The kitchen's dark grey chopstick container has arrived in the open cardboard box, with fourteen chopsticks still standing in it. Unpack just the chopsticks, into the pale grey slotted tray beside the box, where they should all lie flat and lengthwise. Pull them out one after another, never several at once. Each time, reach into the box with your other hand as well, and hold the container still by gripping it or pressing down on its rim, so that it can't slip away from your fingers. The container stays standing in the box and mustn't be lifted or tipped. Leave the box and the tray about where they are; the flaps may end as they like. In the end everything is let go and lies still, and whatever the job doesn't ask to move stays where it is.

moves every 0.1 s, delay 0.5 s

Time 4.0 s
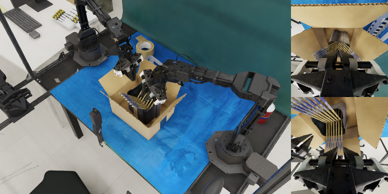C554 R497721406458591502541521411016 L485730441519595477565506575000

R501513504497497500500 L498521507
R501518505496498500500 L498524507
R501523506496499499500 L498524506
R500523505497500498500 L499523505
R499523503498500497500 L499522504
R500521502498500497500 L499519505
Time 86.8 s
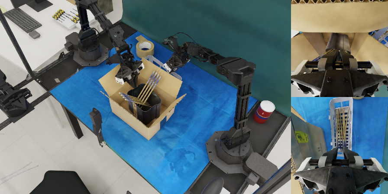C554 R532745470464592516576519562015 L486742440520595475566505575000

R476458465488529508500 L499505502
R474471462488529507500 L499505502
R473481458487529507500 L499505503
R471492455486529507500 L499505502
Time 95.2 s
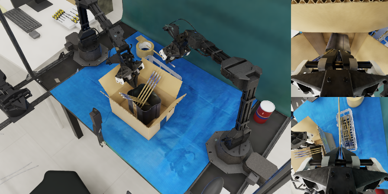C554 R526727467461590518583526550004 L486742440520595475566505575000

R501498502 L499505503
R501498502 L499505503
R502499502 L499505502
R502498503 L499505503
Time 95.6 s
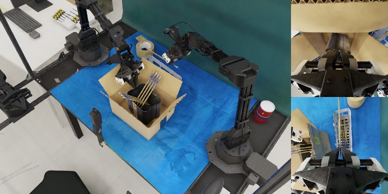C554 R530734472461591517576521561004 L486742440520595475566505575000

R501498502 L499505503
L499505503
L499505502
L499505503
L499505502
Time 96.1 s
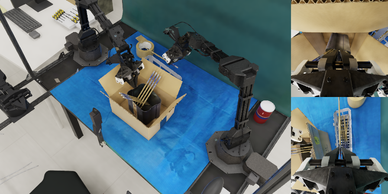C554 R530734472461591516576522561004 L486742440520595475566505575000

L499505502
R500507500500500498497 L499505503
R501514500500501496497 L499505502
R502533499499501492497 L499505502
R501548496498501489497 L499505502
R498556492496500490497 L499505502
R495555490496499492497 L499505502
R495548490499498495497 L499505502
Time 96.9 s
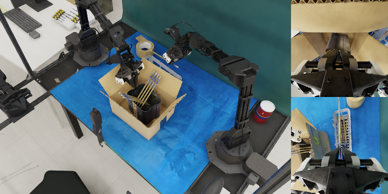C554 R531734473462591517577521561004 L486742440520595475566505575000

R496543492502499498497 L499505502
R496536493506499501497 L499505503
R496532493508498502497 L499505502
R495525492507499502497 L499505503
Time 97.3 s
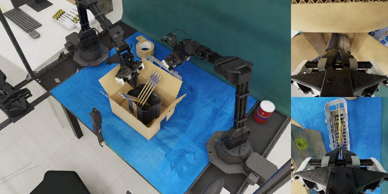C554 R532748474471594517579514559004 L486742440520595475566505575000

R496520492505499502497 L499505503
R496514492503499501514 L499505502
R498510492500499500512 L499505502
R498507492499499499509 L499505503
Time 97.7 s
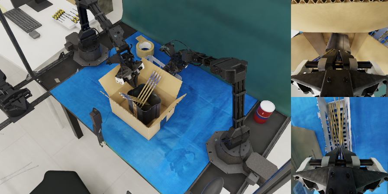C554 R531760473472594520579510560004 L486742440520595475566505575000

R498506491 L499505502
R498506491 L499505502
R498506492 L499505502
R498496495 L499505503
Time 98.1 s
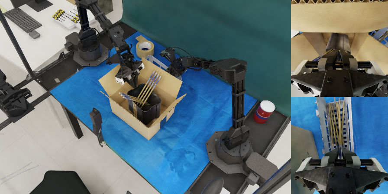C554 R531765473469591529579508561006 L486742440520595475566505575000

R500488497 L499505503
R502469500 L499505502
R503449505 L499505502
R506437512503494500500 L499505503
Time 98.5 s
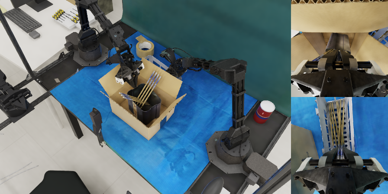C554 R530766473469591529579507561014 L486742440520595475566505575000

R512437516503489499500 L499505502
R512439509505481494500 L499505502
R509439500507476490500 L499505502
R500441488510471486500 L499505502
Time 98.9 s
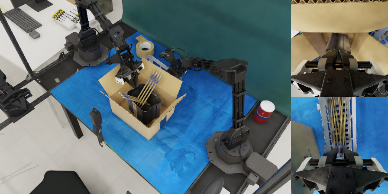C554 R531766470471592525578508562014 L486742440520595475566505575000

R493443480511469485500 L499505502
R486447473511468484500 L499505502
R484450471512468484500 L499505502
R484452470512468484500 L499505502
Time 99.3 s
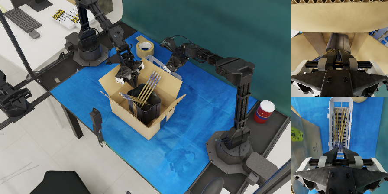C554 R533748472471593522569505572014 L486742440520595475566505575000

R485455469512469484500 L499505502
R483463467512469483500 L499505503
R482470466513469483500 L499505503
R480481464513469483500 L499505503
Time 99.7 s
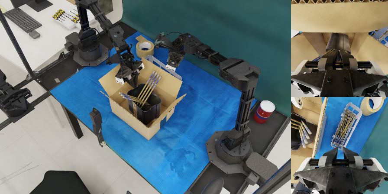C554 R532731465482596522531484594014 L486742440520595475566505575000

R481491462512469483500 L499505503
R481502462511469482500 L499505503
R482506463511469482500 L499505503
R483511468511472484500 L499505502
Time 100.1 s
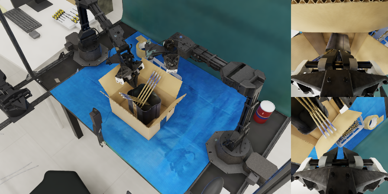C554 R525719454493595529488470595014 L486742440520595475566505575000

R484514473510474486500 L499505502
R489520487507481489500 L499505502
R493524498506486492500 L499505502
R498524507503494495500 L499505502
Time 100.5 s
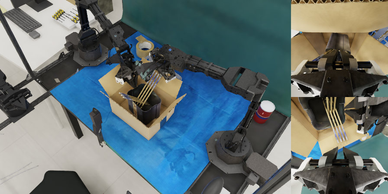C554 R517717441499592540446466577014 L486742440520595475566505575000

R501521509501498497500 L499505503
R502512508 L499505502
R503507506 L499505503
R505504505 L499505503
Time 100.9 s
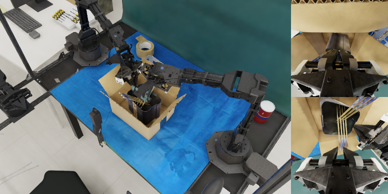C554 R510723432500587549421469553014 L486742440520595475566505575000

R505504505 L499505502
R505503505 L499505503
R504502505 L499505503
R504502504 L499505503
